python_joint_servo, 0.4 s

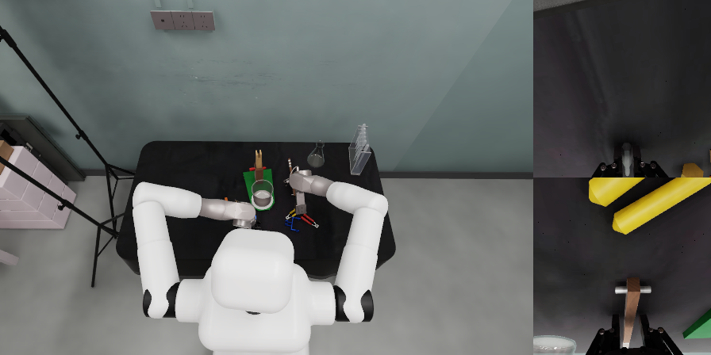R joints 87 21 -127 -65 -46 -20 28, 601 -145 15, 50 6 -87, -11 99 0, 23. L joints -92 21 124 -103 27 -5 -56, 376 40 14, 25 -3 -97, 13 99 0, 11. Camera -128 -15 1243, 52 0 -85, 2 -100 2
right.servo_j([1.515, 0.368, -2.222, -1.134, -0.796, -0.345, 0.482])
right.gripper.move(0.023)
left.servo_j([-1.600, 0.363, 2.157, -1.797, 0.467, -0.081, -0.971])
left.gripper.move(0.011)

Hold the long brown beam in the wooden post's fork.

right.servo_j([1.510, 0.359, -2.224, -1.122, -0.797, -0.348, 0.483])
right.gripper.move(0.000)
left.gripper.move(0.000)
